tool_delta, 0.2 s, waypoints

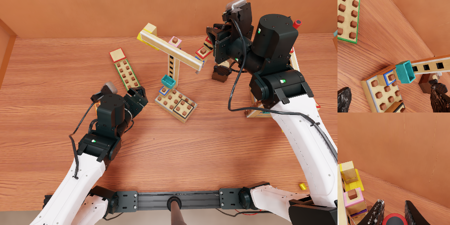R 120 417 388, -49 28 82, 86 0 51, 17. L -115 604 277, 21 52 83, 63 -72 29, 79. Camera 796, 0 94 34, 100 0 0

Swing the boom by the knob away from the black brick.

R498482493504500498497 L520478490509507514501
